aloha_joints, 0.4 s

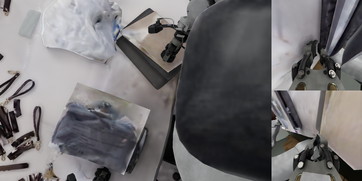R joints -48 19 -2 -129 35 -8 17, 184 -278 102, 28 60 -75, -26 -70 -66, 0. L joints 49 -32 -20 -76 -27 -23 -57, 302 224 22, -11 -77 -62, -9 -62 78, 0. Camera 217 62 944, 6 -21 -98, -96 -27 0
[0.848, -0.562, -0.341, -1.328, -0.470, -0.401, -1.004, 0.00, -0.829, 0.328, -0.030, -2.243, 0.609, -0.139, 0.294, 0.00]

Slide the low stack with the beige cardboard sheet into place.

[0.816, -0.600, -0.344, -1.283, -0.467, -0.385, -1.030, 0.00, -0.825, 0.395, -0.024, -2.102, 0.673, -0.261, 0.410, 0.00]
